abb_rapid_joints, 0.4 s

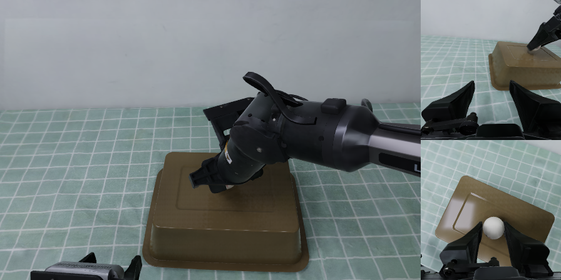R joints 48 106 -78 -12 47 31, 320 1 121, 34 16 -93, 39 -92 -1, 39. L joints -100 79 -2 -96 -65 9, 181 175 96, 88 -17 -44, -13 -98 13, 69. Camera 10 21 547, 68 1 -73, 0 -100 -2
T_ROB_R: MoveAbsJ [47.6,106.0,-78.5,-12.0,46.7,31.2], vmax, fine, tool0;
T_ROB_R: g_MoveTo 38.8;
T_ROB_L: MoveAbsJ [-100.4,79.1,-2.2,-95.6,-65.0,8.6], vmax, fine, tool0;
T_ROB_L: g_MoveTo 69.4;

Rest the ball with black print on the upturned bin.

T_ROB_R: MoveAbsJ [48.1,108.1,-79.3,-13.0,47.5,32.0], vmax, fine, tool0;
T_ROB_R: g_MoveTo 35.3;
T_ROB_L: g_MoveTo 69.6;
